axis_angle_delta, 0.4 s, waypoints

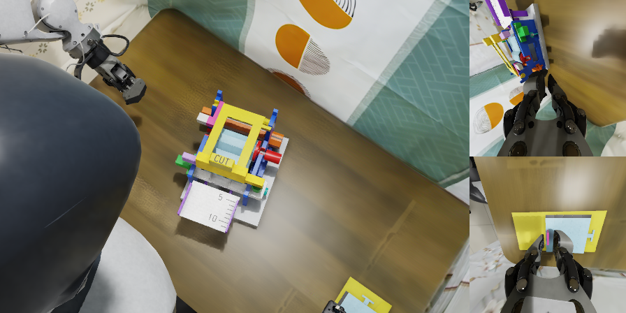R 214 -414 56, -4 36 -93, 100 -6 -7, 17. L 393 253 154, -2 -70 -71, 2 71 -70, 0. Camera 113 -203 1105, 28 19 -94, 55 -83 0

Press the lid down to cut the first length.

right position: 2.2 2.7 2.5; rotation: -1.00 -0.04 0.02 12.3; gripper: 1.7
left position: 0.0 0.0 0.0; gripper: 0.1
